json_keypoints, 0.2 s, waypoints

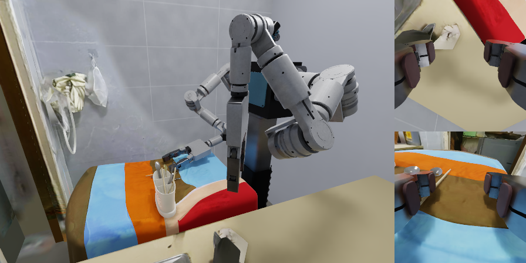R 566 -139 30, 96 12 -24, 13 -99 5, 101. L 441 441 259, -7 -4 -100, -66 -75 7, 102. Camera 759 927 631, -32 -88 -34, -94 34 0
{"right": {"points": [450.3, -153.2, 57.7, 558.0, -79.1, 26.4, 574.2, -198.9, 32.6]}, "left": {"points": [448.6, 446.3, 378.8, 400.4, 396.1, 263.6, 481.0, 486.9, 254.7]}}

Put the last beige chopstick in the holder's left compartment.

{"right": {"points": [443.4, -154.2, 58.8, 550.6, -80.2, 26.0, 567.2, -199.4, 33.0]}, "left": {"points": [447.8, 449.1, 378.7, 400.0, 399.1, 263.4, 480.0, 489.9, 254.7]}}
